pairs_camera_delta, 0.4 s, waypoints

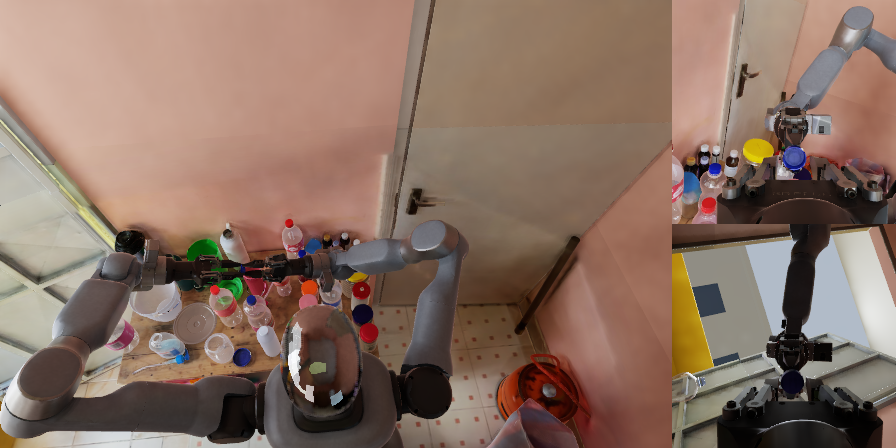R -254 128 1096, -92 0 -40, 25 -78 -58, 29. L -269 128 1091, 91 4 42, 31 62 -72, 35. Camera 1407, -2 -56 -83

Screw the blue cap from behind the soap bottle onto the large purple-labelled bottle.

R: position x=+0 y=+1 z=+0 rotation rx=+2.8 ry=+0.6 rz=-0.6 grip=-16 | L: position x=-41 y=+6 z=-11 rotation rx=+0.1 ry=-1.4 rz=-0.9 grip=+67
